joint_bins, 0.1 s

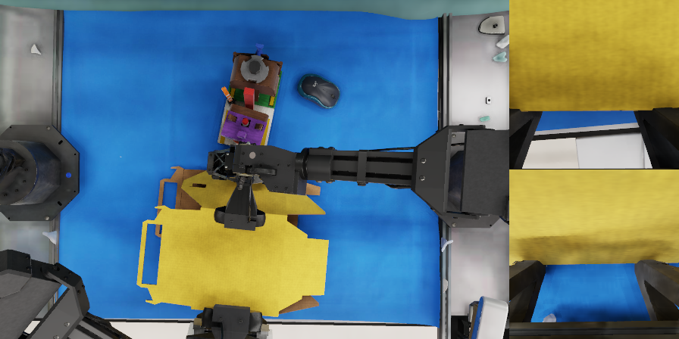R joints -4 35 -4 4 59 -91, 18 12 12, -5 1 -100, 8 100 0, 64. L joints -38 44 -32 13 87 -125, -278 33 68, 28 -1 -96, -7 -100 -1, 63. Camera 3 -3 722, 2 0 -100, 2 -100 0

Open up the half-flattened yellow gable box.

128 128 128 130 129 128 255 128 128 127 128 129 130 253
